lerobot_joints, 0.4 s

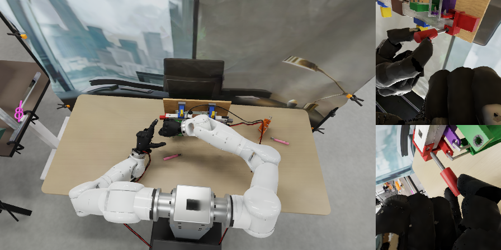R joints -31 -69 15 -88 -97 -32 -11, 440 155 210, 40 20 -89, 1 -98 -22, 12, tips -15 -142 199, -13 -156 193, -21 -125 110, -6 -125 109, 8 -117 98. L joints 81 -38 -36 -85 37 -10 79, 417 182 237, 45 -89 2, 64 34 69, 92, tips -69 79 201, -51 214 202, -19 123 108, -9 124 93, 8 116 92. Camera -135 20 1262, 50 2 -86, 7 -100 2
{"right_j1.pos": -31.2, "right_j2.pos": -69.2, "right_j3.pos": 15.2, "right_j4.pos": -88.4, "right_j5.pos": -96.9, "right_j6.pos": -31.9, "right_j7.pos": -11.0, "right_grip.pos": 12, "right_thumb_x.pos": -15.3, "right_thumb_y.pos": -141.7, "right_thumb_z.pos": 199.5, "right_index_x.pos": -12.8, "right_index_y.pos": -155.9, "right_index_z.pos": 192.8, "right_middle_x.pos": -20.9, "right_middle_y.pos": -124.8, "right_middle_z.pos": 110.4, "right_ring_x.pos": -5.8, "right_ring_y.pos": -125.0, "right_ring_z.pos": 109.4, "right_little_x.pos": 8.2, "right_little_y.pos": -117.3, "right_little_z.pos": 98.3, "left_j1.pos": 81.3, "left_j2.pos": -38.3, "left_j3.pos": -36.1, "left_j4.pos": -85.2, "left_j5.pos": 37.2, "left_j6.pos": -10.2, "left_j7.pos": 79.5, "left_grip.pos": 98, "left_thumb_x.pos": -68.7, "left_thumb_y.pos": 79.4, "left_thumb_z.pos": 201.0, "left_index_x.pos": -50.5, "left_index_y.pos": 214.1, "left_index_z.pos": 201.9, "left_middle_x.pos": -19.2, "left_middle_y.pos": 123.0, "left_middle_z.pos": 108.1, "left_ring_x.pos": -9.0, "left_ring_y.pos": 124.0, "left_ring_z.pos": 93.5, "left_little_x.pos": 7.6, "left_little_y.pos": 115.6, "left_little_z.pos": 92.4}

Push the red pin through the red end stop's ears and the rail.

{"right_j1.pos": -32.4, "right_j2.pos": -69.7, "right_j3.pos": 16.2, "right_j4.pos": -89.0, "right_j5.pos": -96.0, "right_j6.pos": -31.0, "right_j7.pos": -7.1, "right_grip.pos": 0, "right_thumb_x.pos": -15.5, "right_thumb_y.pos": -141.6, "right_thumb_z.pos": 199.6, "right_index_x.pos": -12.9, "right_index_y.pos": -156.1, "right_index_z.pos": 192.9, "right_middle_x.pos": -20.9, "right_middle_y.pos": -124.8, "right_middle_z.pos": 110.3, "right_ring_x.pos": -5.8, "right_ring_y.pos": -125.0, "right_ring_z.pos": 109.3, "right_little_x.pos": 8.1, "right_little_y.pos": -117.4, "right_little_z.pos": 98.1, "left_j1.pos": 81.3, "left_j2.pos": -38.3, "left_j3.pos": -36.2, "left_j4.pos": -85.2, "left_j5.pos": 37.2, "left_j6.pos": -10.2, "left_j7.pos": 79.5, "left_grip.pos": 100, "left_thumb_x.pos": -68.0, "left_thumb_y.pos": 79.9, "left_thumb_z.pos": 201.3, "left_index_x.pos": -49.9, "left_index_y.pos": 213.5, "left_index_z.pos": 202.1, "left_middle_x.pos": -19.3, "left_middle_y.pos": 123.1, "left_middle_z.pos": 108.1, "left_ring_x.pos": -9.1, "left_ring_y.pos": 124.0, "left_ring_z.pos": 93.5, "left_little_x.pos": 7.5, "left_little_y.pos": 115.7, "left_little_z.pos": 92.4}
